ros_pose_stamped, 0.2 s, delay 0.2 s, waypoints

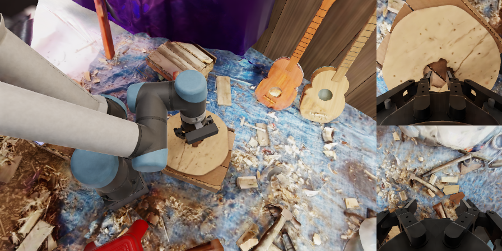R 331 -257 422, 1 -2 -100, -66 -75 1, 85. L 303 250 179, 3 -5 -100, -99 14 -4, 28. Camera 138 8 864, 22 38 -90, 87 -49 1
right_pose: {position: {x: 0.3310, y: -0.2568, z: 0.4223}, orientation: {x: 0.936, y: -0.353, z: 0.008, w: 0.006}}
right_gripper: {position: 0.0850}
left_pose: {position: {x: 0.3034, y: 0.2496, z: 0.1791}, orientation: {x: 0.655, y: -0.755, z: 0.029, w: 0.002}}
left_gripper: {position: 0.0281}

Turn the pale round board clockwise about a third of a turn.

right_pose: {position: {x: 0.3310, y: -0.2567, z: 0.4222}, orientation: {x: 0.936, y: -0.353, z: 0.008, w: 0.006}}
left_pose: {position: {x: 0.3041, y: 0.2469, z: 0.1631}, orientation: {x: 0.653, y: -0.757, z: 0.026, w: -0.001}}
left_gripper: {position: 0.0297}
